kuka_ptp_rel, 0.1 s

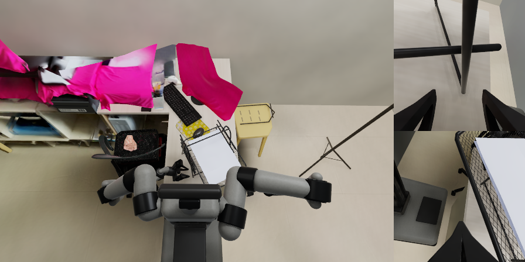R joints -6 115 -58 -126 -12 -47 -7, 148 -223 214, 6 79 -61, 95 14 28, 0. L joints -6 54 -55 -96 20 -14 -37, 276 34 54, 6 -90 -43, -97 -16 20, 49. Camera -143 -11 1314, 50 -1 -87, 1 -100 1

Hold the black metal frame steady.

L: PTP_REL {A1 0.00, A2 0.05, A3 0.02, A4 0.02, A5 0.03, A6 -0.05, A7 -0.04}
L: GRIP(49.3)
